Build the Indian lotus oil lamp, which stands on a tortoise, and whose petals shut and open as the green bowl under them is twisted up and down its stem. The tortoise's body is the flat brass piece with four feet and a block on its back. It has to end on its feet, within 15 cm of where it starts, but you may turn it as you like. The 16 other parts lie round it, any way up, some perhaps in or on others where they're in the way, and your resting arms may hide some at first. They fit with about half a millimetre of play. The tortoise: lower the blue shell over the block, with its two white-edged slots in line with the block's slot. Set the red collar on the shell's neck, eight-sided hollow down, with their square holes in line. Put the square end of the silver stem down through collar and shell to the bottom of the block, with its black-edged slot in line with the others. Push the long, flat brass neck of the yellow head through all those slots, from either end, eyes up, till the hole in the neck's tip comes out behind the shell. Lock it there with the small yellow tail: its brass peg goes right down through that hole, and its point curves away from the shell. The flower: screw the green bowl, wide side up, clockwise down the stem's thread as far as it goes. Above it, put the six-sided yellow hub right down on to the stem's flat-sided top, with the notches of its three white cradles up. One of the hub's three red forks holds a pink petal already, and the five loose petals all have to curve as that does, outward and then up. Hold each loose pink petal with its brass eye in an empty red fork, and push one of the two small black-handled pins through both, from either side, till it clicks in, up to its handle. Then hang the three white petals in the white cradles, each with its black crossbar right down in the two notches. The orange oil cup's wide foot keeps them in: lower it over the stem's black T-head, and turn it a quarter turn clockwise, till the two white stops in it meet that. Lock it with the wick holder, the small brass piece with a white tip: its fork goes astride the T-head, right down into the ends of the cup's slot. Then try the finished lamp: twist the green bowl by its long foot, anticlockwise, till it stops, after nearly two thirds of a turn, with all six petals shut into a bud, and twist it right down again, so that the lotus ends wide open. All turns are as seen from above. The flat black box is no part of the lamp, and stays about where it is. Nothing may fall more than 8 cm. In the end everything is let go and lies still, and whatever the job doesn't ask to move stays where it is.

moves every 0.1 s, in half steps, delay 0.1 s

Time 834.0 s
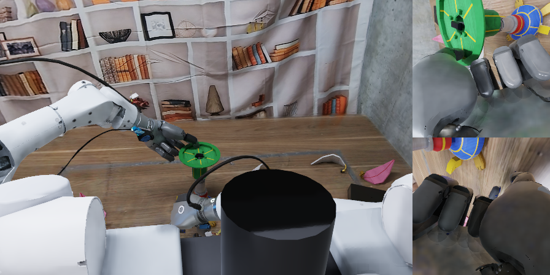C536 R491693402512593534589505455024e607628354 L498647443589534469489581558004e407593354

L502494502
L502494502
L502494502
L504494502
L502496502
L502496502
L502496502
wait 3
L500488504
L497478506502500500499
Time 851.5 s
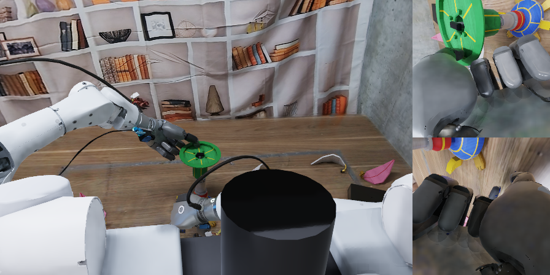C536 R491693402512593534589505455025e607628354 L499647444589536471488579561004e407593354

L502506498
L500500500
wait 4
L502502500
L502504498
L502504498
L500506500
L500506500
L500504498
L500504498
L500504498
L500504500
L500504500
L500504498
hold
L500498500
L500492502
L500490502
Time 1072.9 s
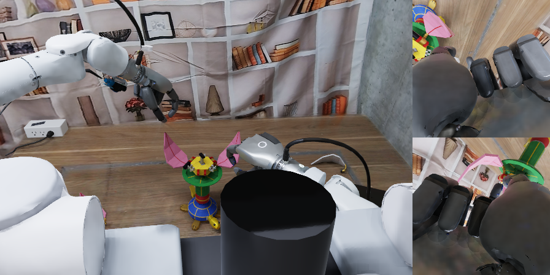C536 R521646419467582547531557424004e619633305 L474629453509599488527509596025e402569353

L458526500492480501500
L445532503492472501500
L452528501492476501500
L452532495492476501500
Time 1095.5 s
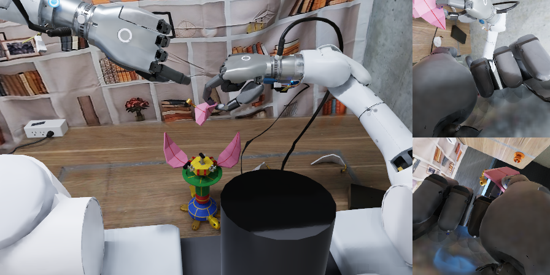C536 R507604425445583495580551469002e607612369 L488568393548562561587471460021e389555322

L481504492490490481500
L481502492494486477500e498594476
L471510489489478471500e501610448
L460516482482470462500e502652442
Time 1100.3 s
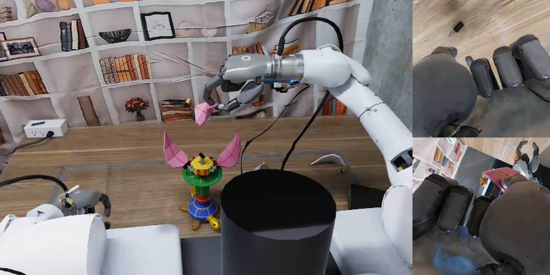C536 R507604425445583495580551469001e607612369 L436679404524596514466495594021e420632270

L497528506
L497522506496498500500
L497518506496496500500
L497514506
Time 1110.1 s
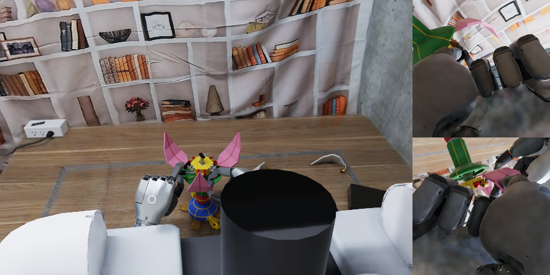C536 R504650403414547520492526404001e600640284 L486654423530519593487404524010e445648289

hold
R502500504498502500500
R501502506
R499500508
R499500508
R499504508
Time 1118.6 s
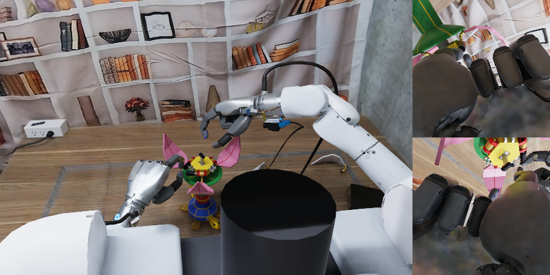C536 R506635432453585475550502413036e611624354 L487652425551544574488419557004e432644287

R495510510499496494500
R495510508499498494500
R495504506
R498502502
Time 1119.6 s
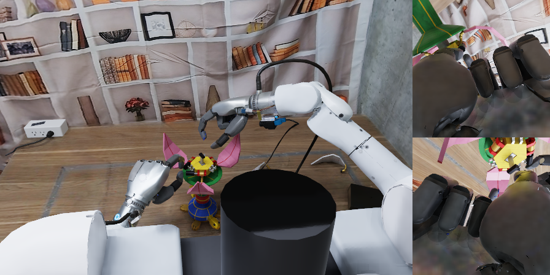C536 R505638434457587475551500414036e609624357 L487652425551544574488419557004e432644287

R487518489
R491514491
R491514493
R493514493
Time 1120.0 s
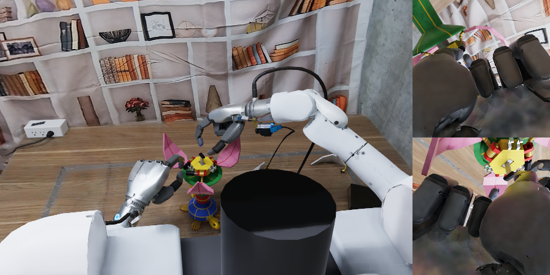C536 R503642433458587475551500414036e608625356 L487652425551544574488419557004e432644287

R493512493
R492512495
R493514493
R493514493
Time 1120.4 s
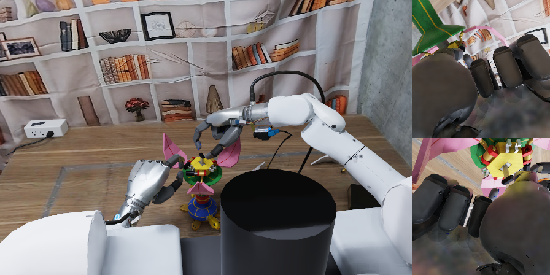C536 R502644432458587474552500414036e608626355 L487652425551544574488419557004e432644287

R492514495
R492512495
R496506498500502500462
R498504498500502500462
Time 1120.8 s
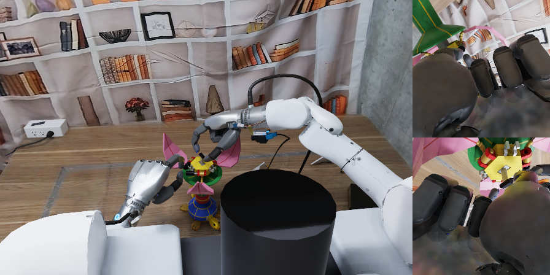C536 R501646431457587475551500414026e607627355 L487652425551544574488419557004e432644287

R498502496500500500486
R498502496500500500486
R498502498500500500486
R500502498
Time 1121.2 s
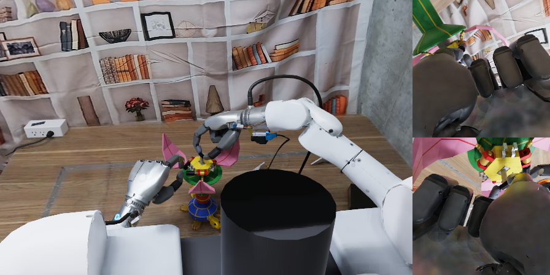C536 R500646431457587475551500414017e607627354 L487652425551544574488419557004e432644287

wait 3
L506502499502500500500
L512504497504500500500
L517506496504502498500
L515506495504502498500
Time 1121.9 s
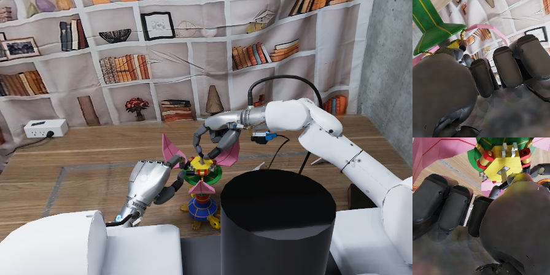C536 R500646431457587475551500414017e607627354 L488652425551543575488418555004e433644287

L512504497506502501500
L511504495
L511502495
L509500495
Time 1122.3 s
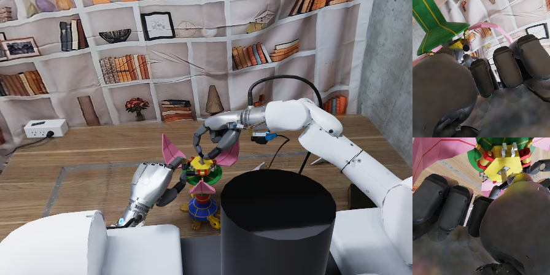C536 R500646431457587475551501414017e607627354 L489653424552540576488416553004e433645288

L505498494
L505498492
L505498492
L511500495
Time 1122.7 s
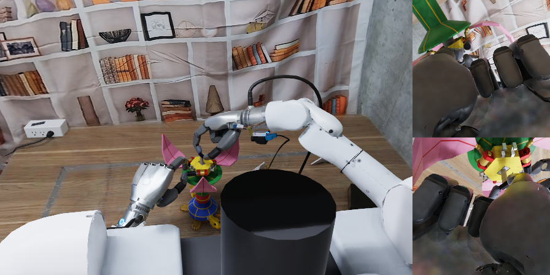C536 R500646431457587475551501414017e607627354 L490652423552540576488416553004e434645287

L515502495
L513502495
L512500497
L512500501
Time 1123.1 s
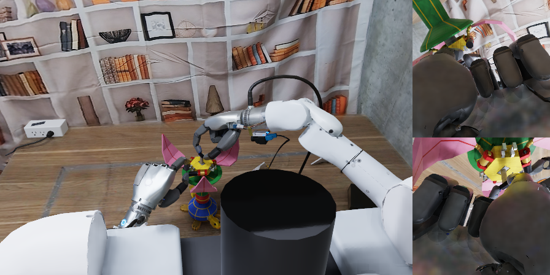C536 R500646431457587475551501414017e607627354 L491652423552540576488416553004e434645287

L512500501
L514502499
L516502500
L518500498
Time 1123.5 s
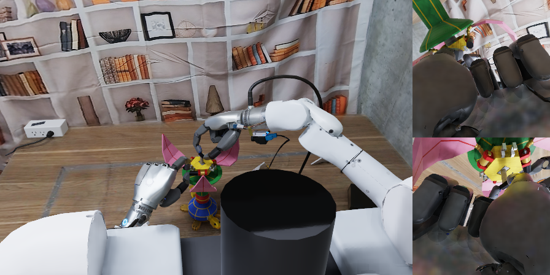C536 R501646431457587475551500414017e607627354 L491652423551540576487416553004e435645287

L500500500500500500500
L500500500
hold
hold
L486500499
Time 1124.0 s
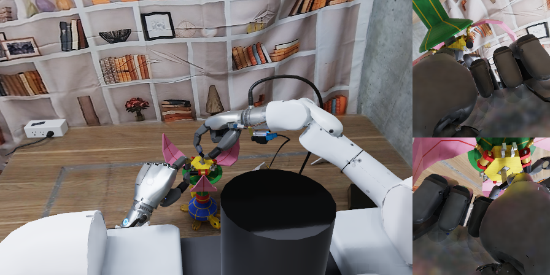C536 R501646432457587476550501414017e607627354 L491652424551540576487416553004e435645287

L470502499
L457496488
L454492477
R498500500498500500525 L453484465
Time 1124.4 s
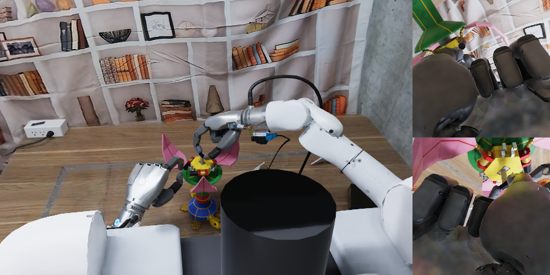C536 R501646431457587475551501414017e607627354 L486651422551540576487416553004e432644285

R498500500500500500525 L452482459
R506488505500500500517 L471490473
R514468518 L489500489
R520458522
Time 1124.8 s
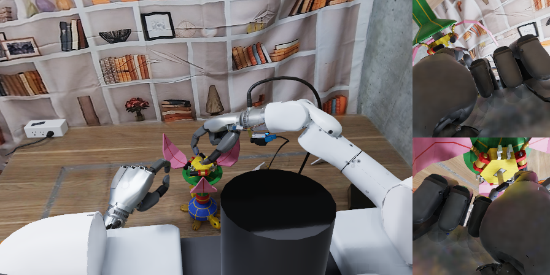C536 R500646430458587473552499414036e607627354 L479649417551540576487416553004e428640280

R522458522
R516470518
R513472515
R511472511
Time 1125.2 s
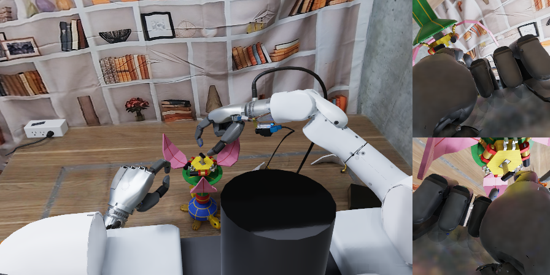C536 R503641432458587473552499414036e608625356 L479649417551540576487416553004e428640280

R513474513
R511476513
R509476511
R511476511
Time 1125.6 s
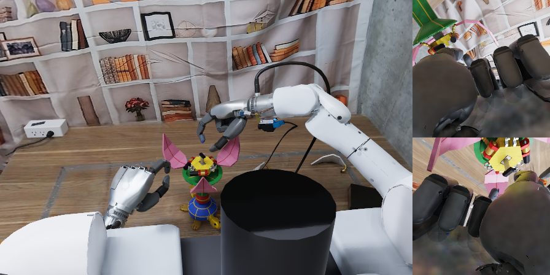C536 R505638433458587473552499414036e609624357 L479649416551540576487416553004e428640280

R511476511
R507480511
R505484509
R503488506
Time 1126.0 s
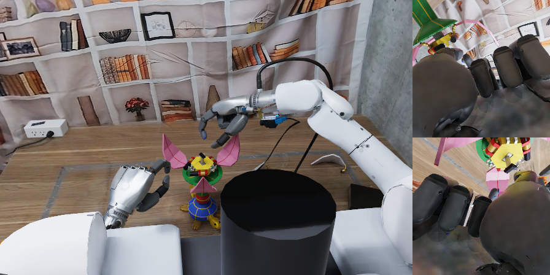C536 R506636434458587474551499414036e609623358 L479649416551540576487416553004e428640280

R503490508
R503490508
R503490506
R504494504
R502496504
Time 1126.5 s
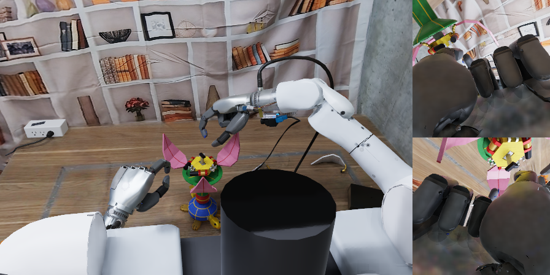C536 R506635434458587474551500414036e609623358 L479649416551540576487416553004e428640280

hold
hold
hold
hold
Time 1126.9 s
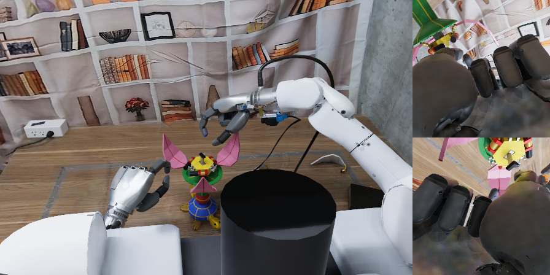C536 R506634434458587475551500414036e609623358 L479649416551540576487416553004e428640280

R512490525506506497486
R525478551513514495486
R530470561515518495495
R520480538508510497500
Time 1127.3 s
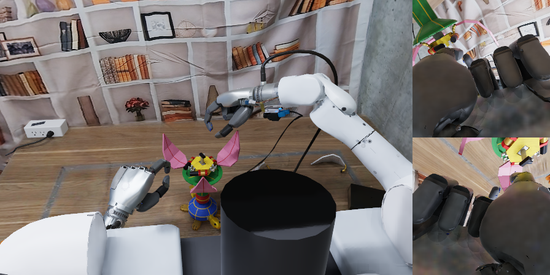C536 R509632441458589482545503411024e609622359 L479649416551540576487416553004e428640280

R522488536511510495500
R533496554515516493500
R537496556517518492500
R539496552517516492500
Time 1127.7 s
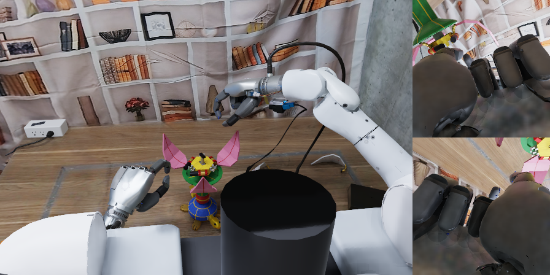C536 R515630451461592495536510407024e611620359 L479649416551540576487416553004e428640280

R543498551519514492500
R541502548517514490500
R546506547517514488500
R550506547521512488500
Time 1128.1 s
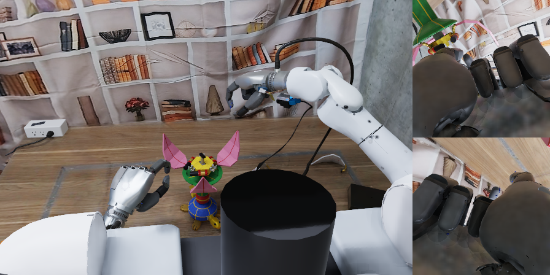C536 R524628462468594512527522406024e613619359 L479649416551540576487416553004e428640280

R544508539517510490500
R547514535517510488500
R552510539524510484500
R542514526515508487500
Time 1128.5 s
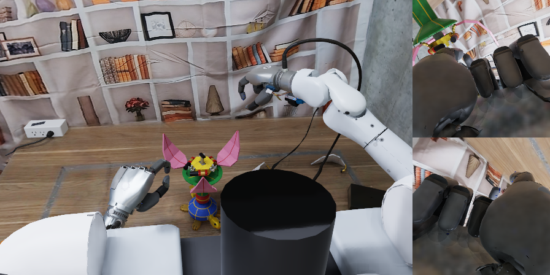C536 R534628472478593530522535409024e615618356 L479649416551540576487416553004e428640280

R540518520518506486500
R552518527526506481500
R552524521528502479500e527490475
R547528515526500479500e527492473
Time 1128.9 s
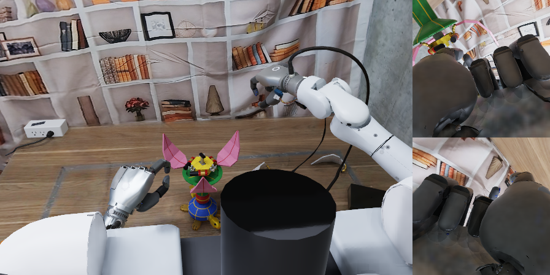C536 R544629478490588547523548415024e619618353 L479649416551540576487416553004e428640280

R541538508524498476500
R534542501525496474500
R527548493525494474500
R522552486523492476500
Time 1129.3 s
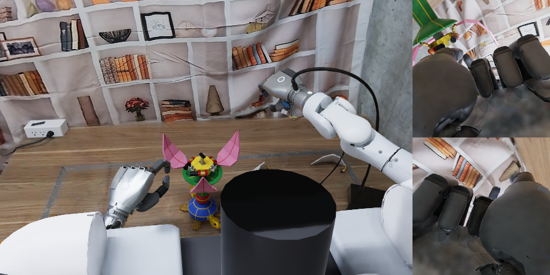C536 R552633480504576565534561428024e623617347 L479649416551540576487416553004e428640280

R512564477521488476500
R507568473521486474500
R499576466519484474500
R496582463517482476500
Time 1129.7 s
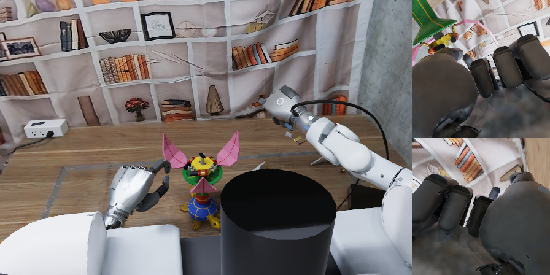C536 R554642476510561579552565444024e625618342 L479649416551540576487416553004e428640280

R499560474508490485500
R497558474505490486500
R489556469510486485500
R489570465508486485500
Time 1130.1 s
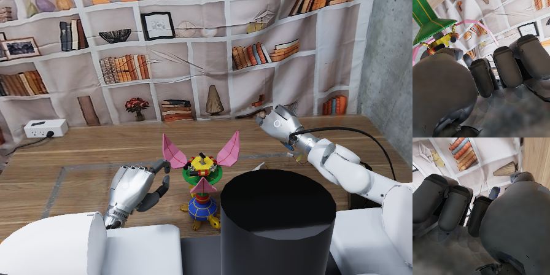C536 R552652471508551585565563456024e626619339 L479649416551540576487416553004e428640280

R490574463506486484500
R488572463506486484500
R488576461506486484500
R493552473503492492500
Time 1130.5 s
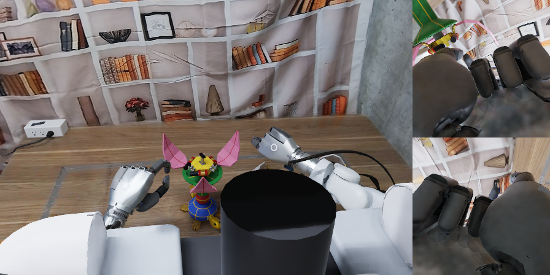C536 R549664464504545589576557468024e625621337 L479649416551540576487416553004e428640280

R496552476501492492500
R493558473503488490500
R491568469503488490500
R496546479501492494500
